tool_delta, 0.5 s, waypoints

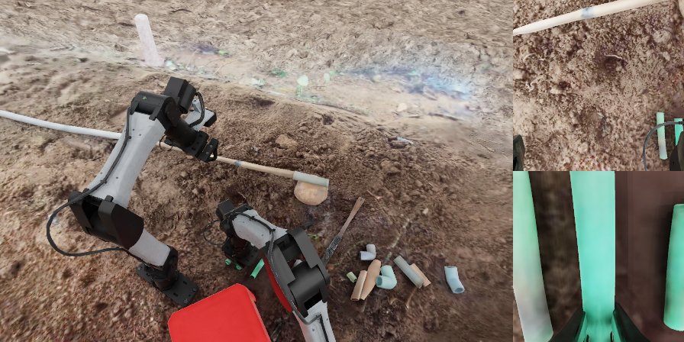R -49 884 394, -4 100 -5, 83 0 -55, 17. L -162 584 598, 23 89 39, 86 1 -51, 98. Camera 1254, 0 75 66, 100 0 0

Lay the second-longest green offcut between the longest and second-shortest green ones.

R500500502500500500513 L500500500500500500501
